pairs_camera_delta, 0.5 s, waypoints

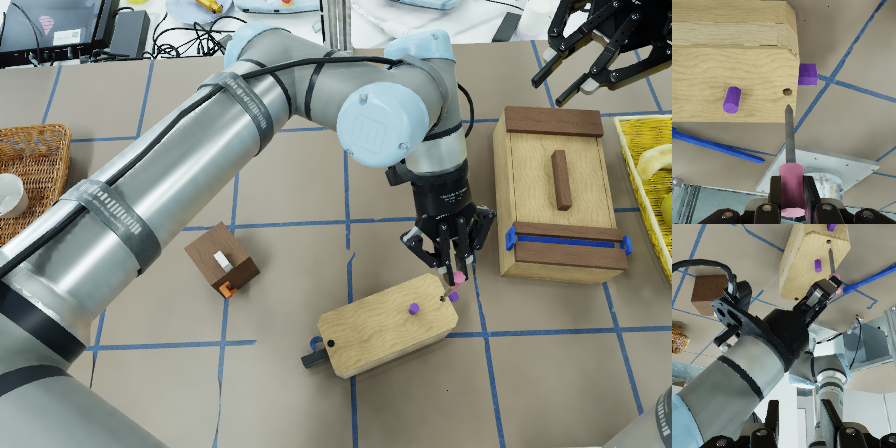R 241 -152 477, -66 69 30, 60 72 -35, 32. L 171 71 619, 26 86 44, 93 -34 12, 18. Camera 817, -4 -41 -91

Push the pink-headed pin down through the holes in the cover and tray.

R: position x=+0 y=+0 z=+0 grip=-1 | L: position x=+1 y=+14 z=+30 rotation rx=-0.1 ry=-0.1 rz=+0.0 grip=-18
